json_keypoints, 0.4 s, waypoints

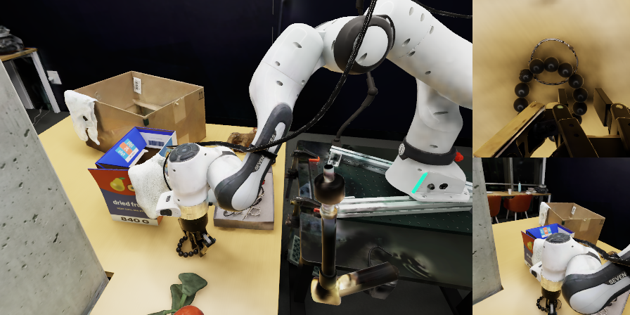R 615 296 15, -1 -1 -100, -83 55 1, 34. Camera 404 752 683, 17 -80 -57, -98 -21 0
{"arm": {"points": [616.1, 297.1, 135.2, 637.3, 281.5, 15.1, 592.5, 311.3, 15.4]}}

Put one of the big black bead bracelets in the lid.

{"arm": {"points": [617.8, 297.8, 134.2, 639.3, 282.7, 14.1, 594.7, 312.4, 14.4]}}
